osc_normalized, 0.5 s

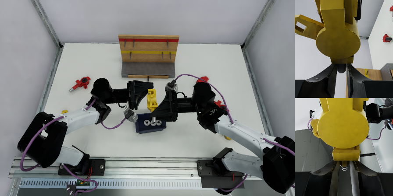R 137 -3 269, -3 100 -7, -11 -7 -99, 17. L 267 7 258, 4 -100 6, -5 -6 -100, 17. Camera -174 16 938, 50 0 -87, 1 -100 0

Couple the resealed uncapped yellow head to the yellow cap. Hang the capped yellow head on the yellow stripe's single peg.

[0.002, 0.004, 0.000, 0.002, 0.000, 0.011, -0.18, 0.001, 0.001, 0.001, 0.001, -0.005, 0.001, 1.00]
